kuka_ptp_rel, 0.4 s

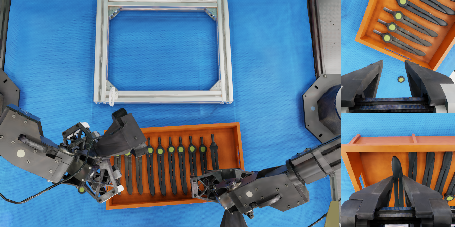R joints 31 17 18 -6 59 -60, -176 -132 43, 11 0 -99, -7 100 -1, 12. L joints -26 1 22 9 60 -61, -137 125 127, 7 -17 -98, -85 -52 3, 30. Camera -162 16 787, 19 -4 -98, 1 -100 4

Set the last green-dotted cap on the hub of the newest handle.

R: PTP_REL {A1 0.01, A2 -0.17, A3 0.11, A4 0.01, A5 0.07, A6 0.02}
R: GRIP(0.0)
L: PTP_REL {A1 -5.79, A2 -4.53, A3 6.11, A4 2.45, A5 -5.25, A6 8.73}
L: GRIP(31.1)
